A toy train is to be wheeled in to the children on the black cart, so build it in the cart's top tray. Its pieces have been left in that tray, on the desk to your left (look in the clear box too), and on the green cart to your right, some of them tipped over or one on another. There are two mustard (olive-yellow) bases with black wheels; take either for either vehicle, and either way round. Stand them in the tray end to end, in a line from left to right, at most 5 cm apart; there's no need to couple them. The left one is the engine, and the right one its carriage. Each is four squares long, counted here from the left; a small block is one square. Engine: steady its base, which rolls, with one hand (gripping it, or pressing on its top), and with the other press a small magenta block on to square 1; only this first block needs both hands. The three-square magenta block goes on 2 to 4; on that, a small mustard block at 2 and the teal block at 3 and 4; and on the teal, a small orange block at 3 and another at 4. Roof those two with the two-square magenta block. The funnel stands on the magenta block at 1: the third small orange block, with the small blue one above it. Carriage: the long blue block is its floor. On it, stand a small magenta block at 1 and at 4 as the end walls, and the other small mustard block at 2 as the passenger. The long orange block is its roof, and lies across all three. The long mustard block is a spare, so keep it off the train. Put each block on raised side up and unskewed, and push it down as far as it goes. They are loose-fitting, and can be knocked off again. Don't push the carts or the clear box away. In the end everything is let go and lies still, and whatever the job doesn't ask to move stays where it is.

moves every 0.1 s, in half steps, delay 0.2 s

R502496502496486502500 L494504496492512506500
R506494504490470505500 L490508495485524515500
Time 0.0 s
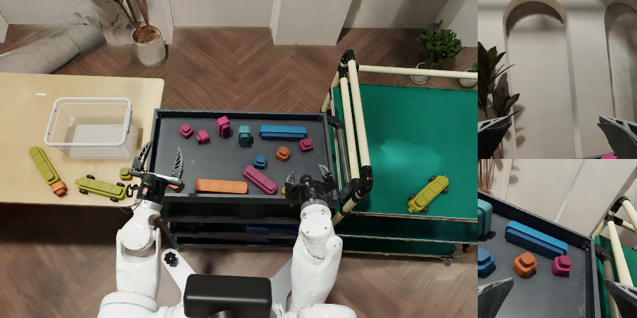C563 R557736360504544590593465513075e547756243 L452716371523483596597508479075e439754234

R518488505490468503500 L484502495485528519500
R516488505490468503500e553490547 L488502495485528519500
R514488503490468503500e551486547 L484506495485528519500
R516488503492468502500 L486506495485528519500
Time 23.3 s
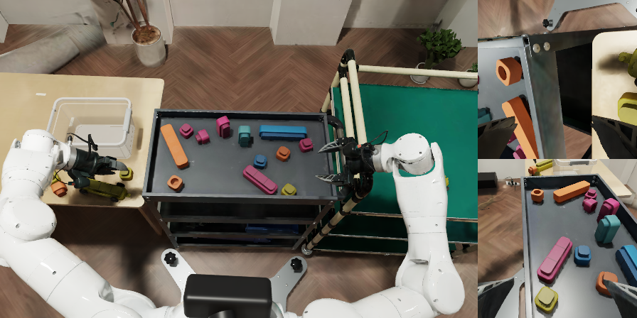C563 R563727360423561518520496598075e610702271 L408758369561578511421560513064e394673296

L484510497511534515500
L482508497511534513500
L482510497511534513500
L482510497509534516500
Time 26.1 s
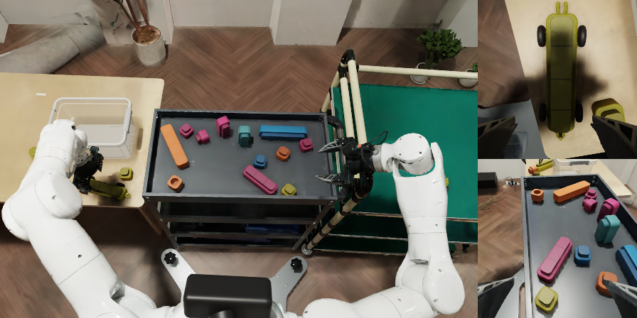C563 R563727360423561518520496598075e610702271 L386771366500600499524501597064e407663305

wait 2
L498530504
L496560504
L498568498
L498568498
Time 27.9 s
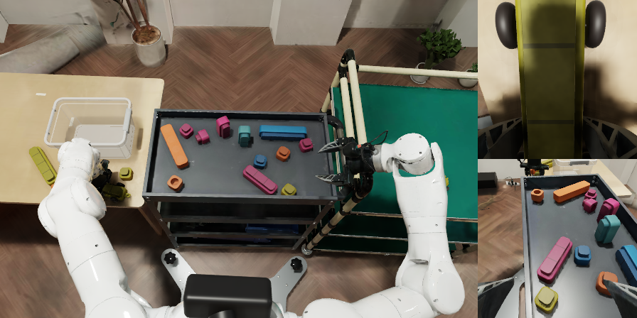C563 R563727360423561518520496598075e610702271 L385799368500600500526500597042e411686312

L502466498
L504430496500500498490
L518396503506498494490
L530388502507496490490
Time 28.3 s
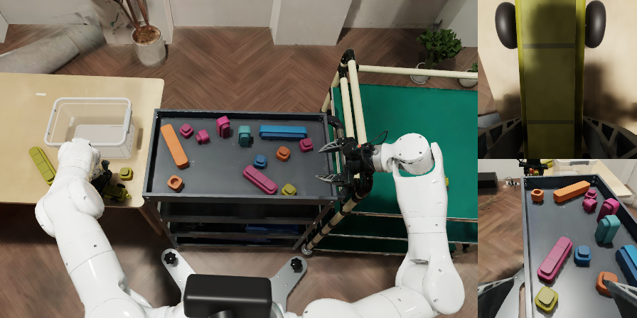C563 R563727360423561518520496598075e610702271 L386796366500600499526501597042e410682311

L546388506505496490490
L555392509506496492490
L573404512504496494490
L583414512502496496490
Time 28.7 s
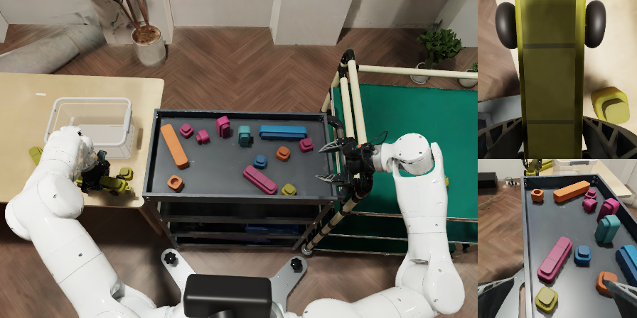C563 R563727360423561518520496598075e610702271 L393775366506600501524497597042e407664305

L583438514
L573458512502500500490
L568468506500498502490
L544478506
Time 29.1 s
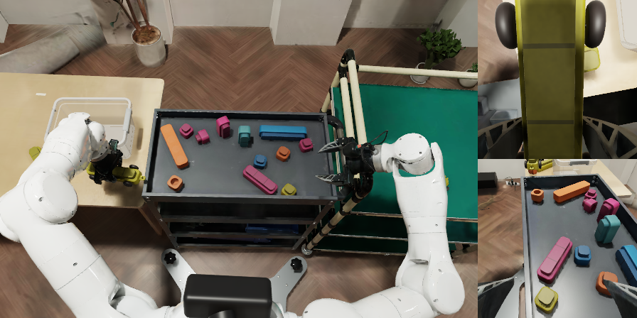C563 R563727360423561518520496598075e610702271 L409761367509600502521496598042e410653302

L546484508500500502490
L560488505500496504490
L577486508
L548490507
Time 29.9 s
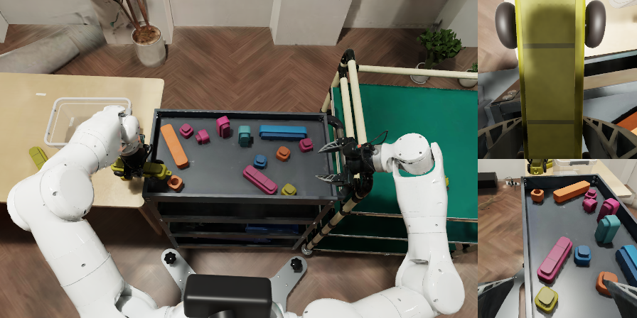C563 R563727360423561518520496598075e610702271 L431756369505600502517497598042e419647304

L546502502500500504490
L558506503500496506490
L576504504500498504490
L548502503
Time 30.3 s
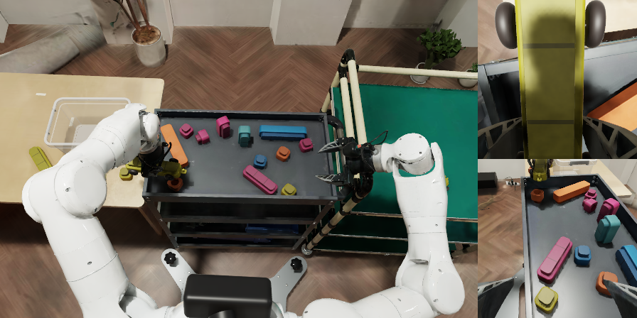C563 R563727360423561518520496598075e610702271 L442756370503600502516497599042e425647307

L546506506500500504490
L558508507500496504490
L576510506498498504490
L546508506
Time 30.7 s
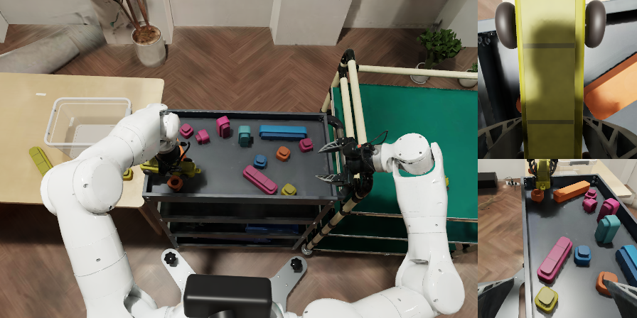C563 R563727360423561518520496598075e610702271 L454757371501600502514498599042e432648310

L548512503
L558518505500496504490
L572522504
L548514501
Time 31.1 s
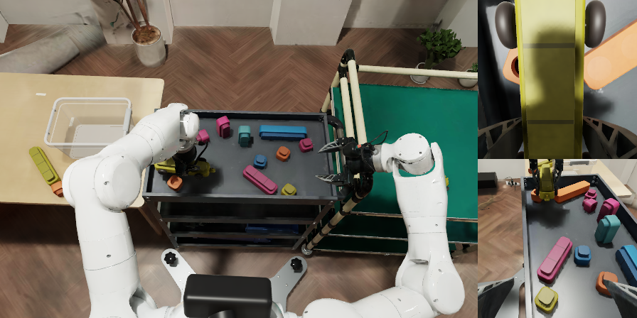C563 R563727360423561518520496598075e610702271 L465759372499600501512499599042e439651313

L542522502500498500490
L550534505500494500490
L560542501
L542528500500498500490
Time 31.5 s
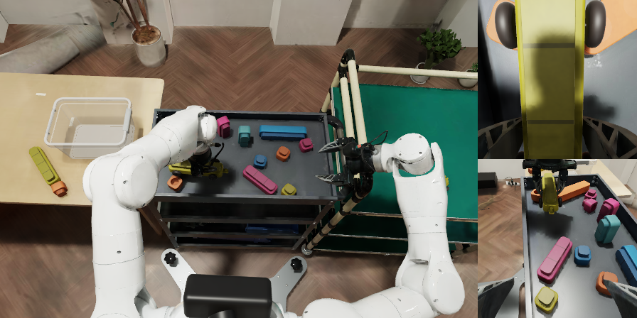C563 R563727360423561518520496598075e610702271 L476764373498600501510499599042e446655315

L526530501
L516534503500496498490
L516536497
L512530499
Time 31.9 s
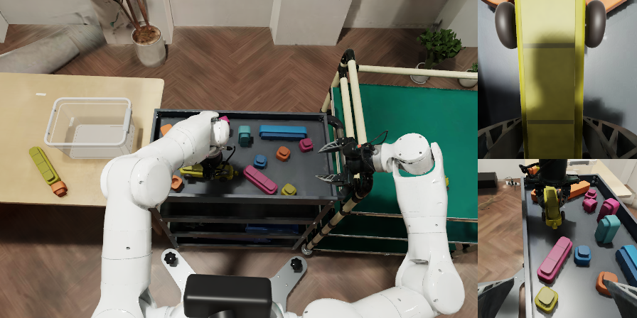C563 R563727360423561518520496598075e610702271 L484770374499600501508499600042e451661318

L512522499
L508514500
L504512502
L502512502
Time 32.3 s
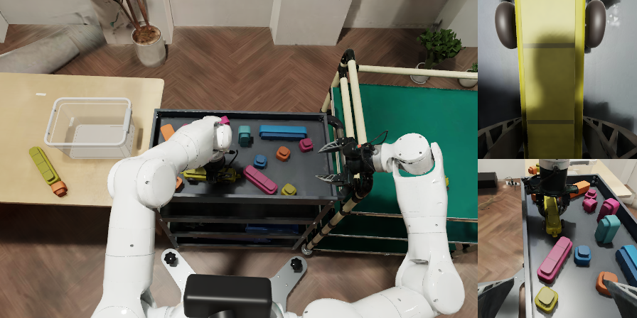C563 R563727360423561518520496598075e610702271 L486776373499600501507499600042e453665319

L502514500
L502514500
L500514502
L500508502
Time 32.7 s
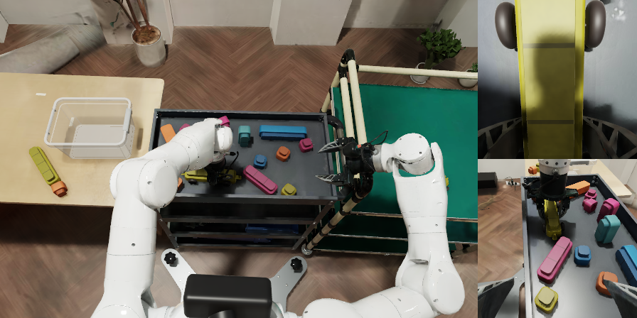C563 R563727360423561518520496598075e610702271 L486779373499600501507499600042e453667320

L500506500
L498506498
L498506498
L498506498
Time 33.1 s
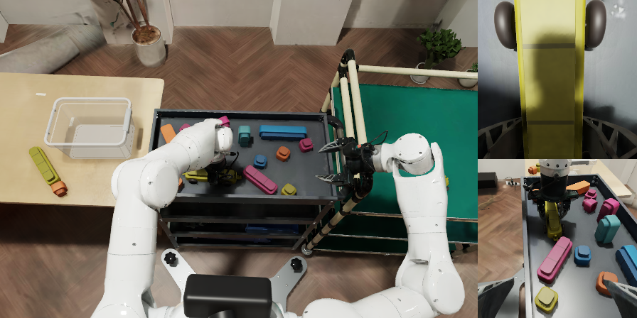C563 R563727360423561518520496598075e610703272 L486780374500600501507499600042e454668320

L498506498
L498506498
L498506498
L498506496
L498506496
L498506498
L498506498
L498506496
L498506496
R472514506500498498493 L498506496500498500516
R446528509500496498493 L498506496500498500516
R432538508498494498500 L498504496500500500513
R458526504
R456524504e497498510 L498474502
R446532509498498498500e493500516 L498450502500496500500
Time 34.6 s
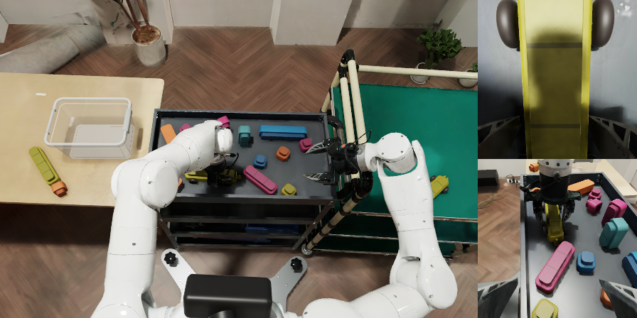C563 R554732362423562517518496598068e608705274 L486781373500600501507499600056e453668320

R436536507498494496500 L500438504
R456522506 L500458504
R458522504 L498478504498490494500
R446530509498498498500 L494488502496480492500
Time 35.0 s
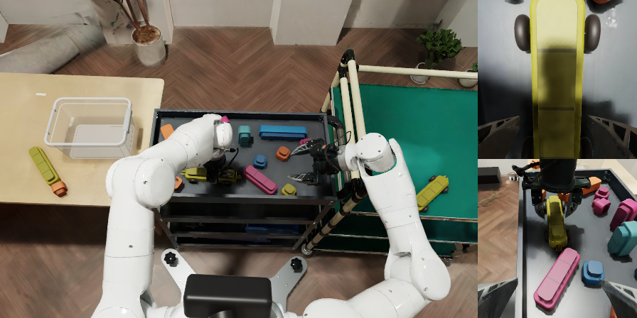C563 R544738364424563515516497599068e606706278 L486772374499600501505499600056e452663319

R432538506498494498500 L490488507496476492500
R458524506 L496492504498484494500
R460524506498498498500 L494494504498484494500
R446532509e477508525 L494494504496480492500
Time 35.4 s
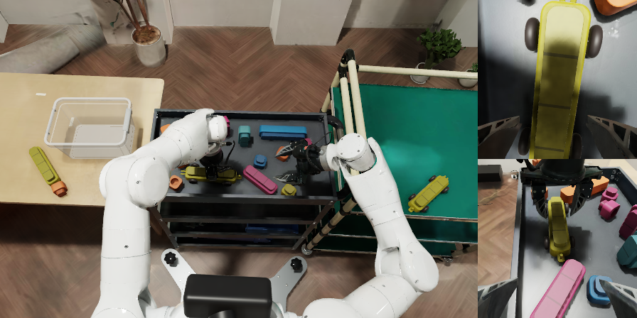C563 R533743366424563513514497599068e602710282 L485769374504600499493502600056e449662318

R434534510500496498500 L490494507496478492500
R458522506 L494496502498486494500
R458522506498496498500 L494496504498484494500
R449530511 L492494504496480494500
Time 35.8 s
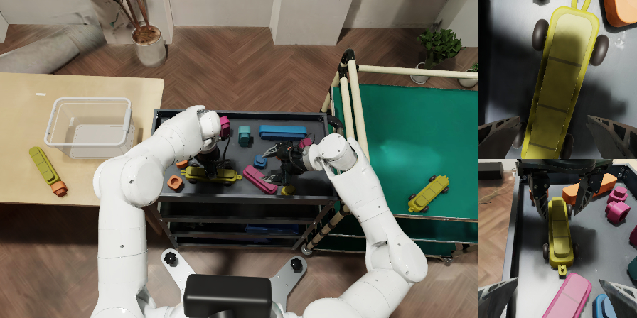C563 R523749367424564512513497599068e598712286 L484768375509600497480505598056e446663319

R434534510500496498500 L488494509496478492500
R460524506 L494496506498484494500
R458522506498498498500 L492498506498484494500
R449528513 L494496506496480492500
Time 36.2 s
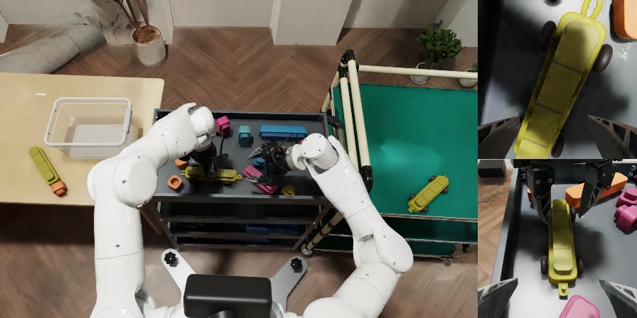C563 R512755369425565509510498599068e592715291 L482767376513599496468508594056e443664319

R434532510498496496500 L488496509496476492500
R460522508 L492496506498484496500
R456518508 L492496504496486496500
R447526513500498498500 L494494506496480492500
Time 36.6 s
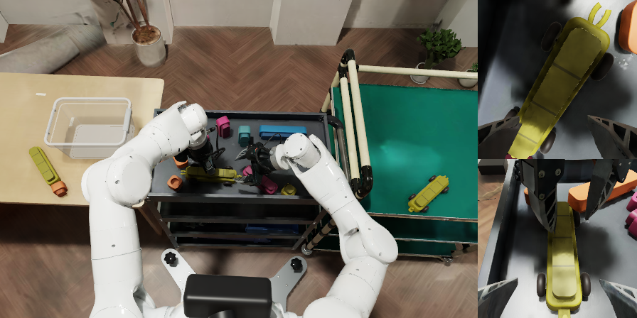C563 R501760371426567507509499600068e585717296 L481766377518598496456512589056e440665319

R432530508 L490496509496476492500
R460518510e461514514 L490498507496484496500
R486508505e482510503 L490496509496480492500
L491492511493468488500
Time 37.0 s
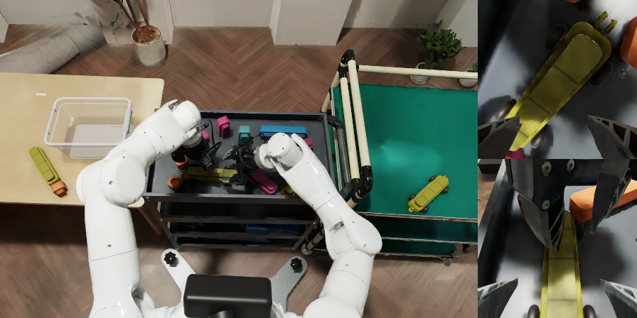C563 R491765373426567506507499600068e577719300 L479765379523597495445517582056e436666318

L483492513491464490500
L483492513491464490500e486500497
L485494515491464488500e490498497
L485492517491464490500
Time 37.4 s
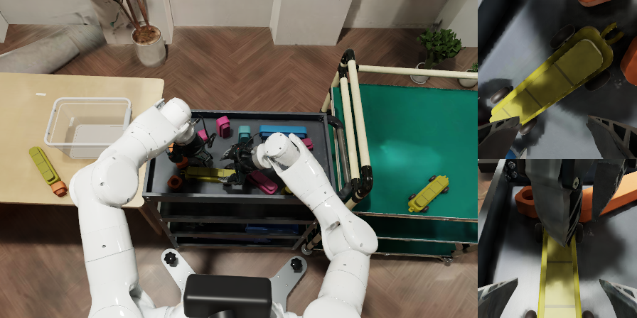C563 R490765373427568506507499600068e575720301 L477764381530595496430525566056e433667318

L487492517493464490500
L487494515491464490500
L485494513489464491500
L487494515491464488500e498494498
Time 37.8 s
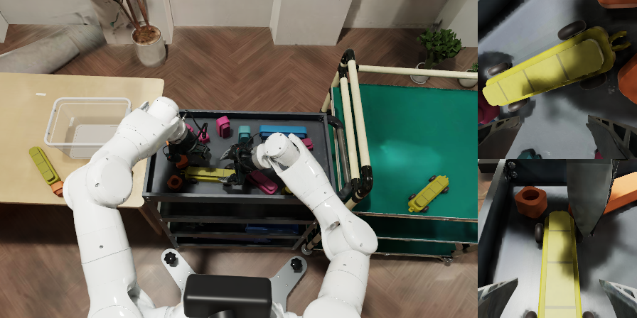C563 R490766373426567506507499600068e575720301 L475762384538593500417534544056e430667317

L487494515489464489500e502490498
L489492517490468493500
L493492516492468492500
L489494515490466493500
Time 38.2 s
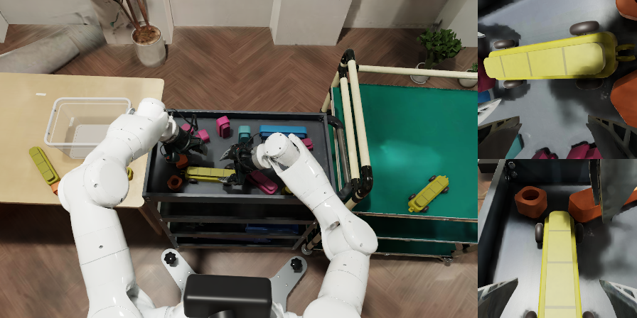C563 R490766373426568506507499600068e575720301 L472761388545589504412544517056e428667317

L487494517487464491500
L487494519489464491500
L487496517489466491500
L489494515487466491500
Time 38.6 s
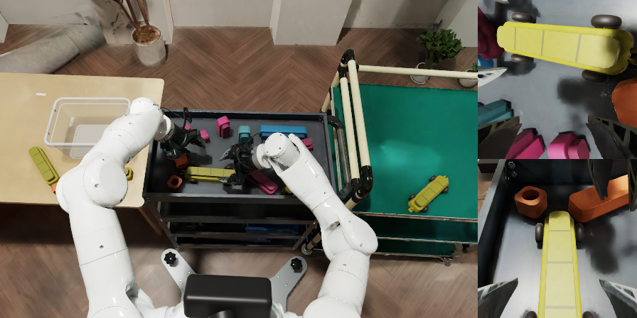C563 R490766373426568506507499600068e575720301 L470760391549587509414550490056e427667317

L487494519488466493500
L487494519488466493500
L491494519487466491500e482508497
L491496517487468491500e478512495
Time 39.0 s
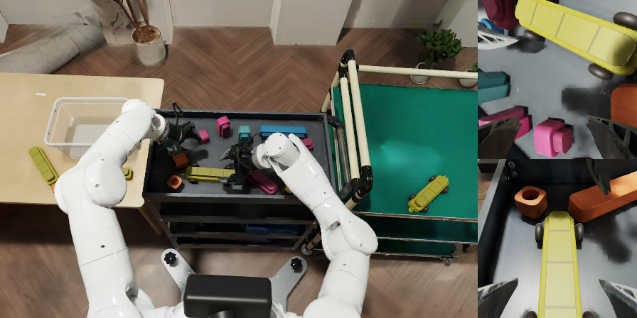C563 R490766373426568506507499600068e575720301 L467759395552584514423553464056e426667316

L485498517487466489500
L483500517487464491500
L489496517487466491500
L491496515485468491500
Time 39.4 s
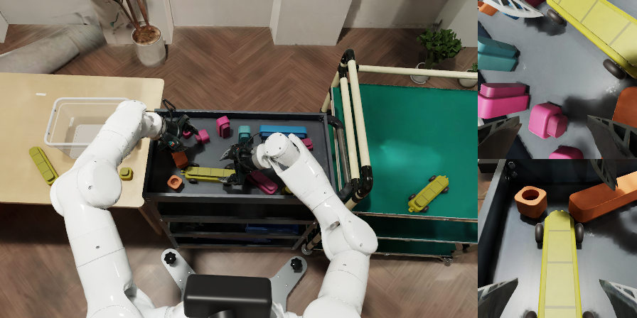C563 R490766373426568506507499600068e575720301 L465759399553582520439553441056e424668316

L489498515485466491500
L489500515485466491500e480512495
L489498515485466489500e480514495
L487498517487466489500
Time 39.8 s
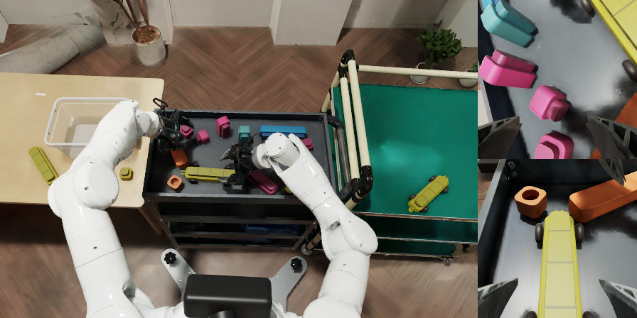C563 R490766373426568506507499600068e575720301 L463758403552581525460550423056e422669315

L487500515485466491500
L491500515485466491500
L491500515487466491500
L491500515485468491500
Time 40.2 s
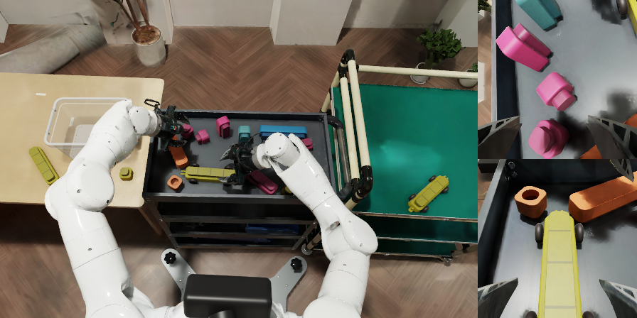C563 R490766373426568506507499600068e575720301 L460758406551581531485543411056e420671315

L493500512485468489500
L493500514487466491500e490512499
L493502512485466491500
L491502513485468489500
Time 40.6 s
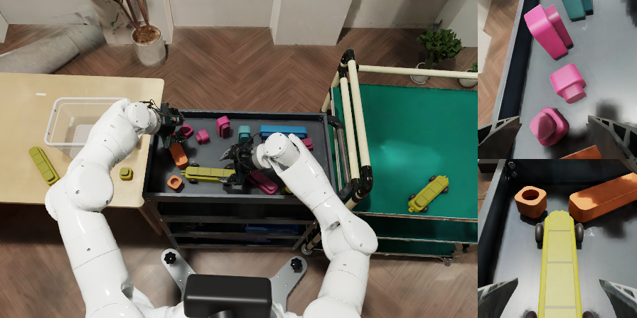C563 R490766373426568506507499600068e575720301 L458757410548581535511534407056e419672315

L491504513485468489500
L495504512487466491500
L497504512487466491500
L501504510485470491500
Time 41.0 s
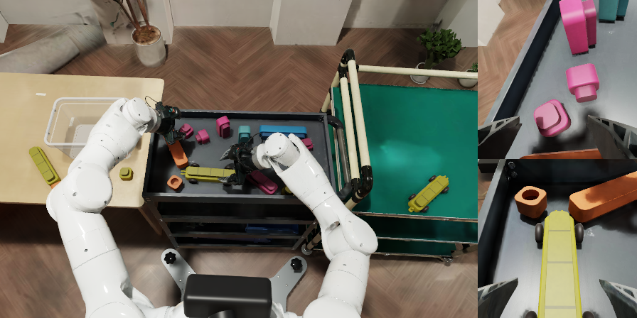C563 R490766373426568506507499600068e575720301 L456758413544581538537522410056e418674315

L498502508492482494500
L504504506494482494500
L500506506490472493500
L502504504492482494500
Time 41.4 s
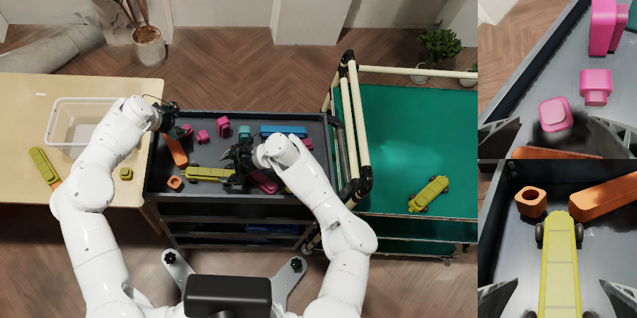C563 R490766373426568506507499600068e575720301 L454759415541582540555513418056e419676315

L502506504492482492500
L502508506487472491500
L504506504492480494500
L508502502e496510500
